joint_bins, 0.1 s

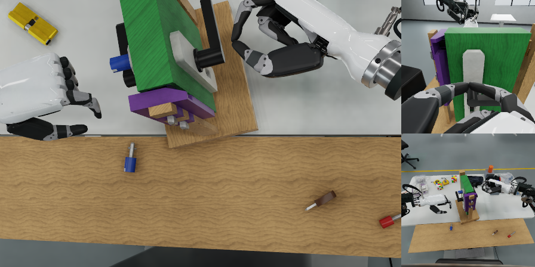R joints 47 -23 42 58 -52 35 11, 459 -59 293, -33 93 -16, 94 33 0, 0, tips -4 127 200, -4 148 204, -13 120 143, -34 125 144, -52 130 146. L joints -43 49 -24 -79 100 3 -40, 356 143 202, -21 -57 -79, 55 -74 39, 29, tips 11 111 206, 12 160 211, 20 119 144, 41 125 145, 59 131 146. Camera 317 -162 859, 6 22 -97, 12 -97 -21

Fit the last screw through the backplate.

128 128 128 128 128 128 128 0 128 128 128 128 128 128 128 128 128 128 128 128 128 128 128 124 127 132 127 139 128 128 84 128 128 128 128 128 128 128 128 128 128 128 128 128 128 128
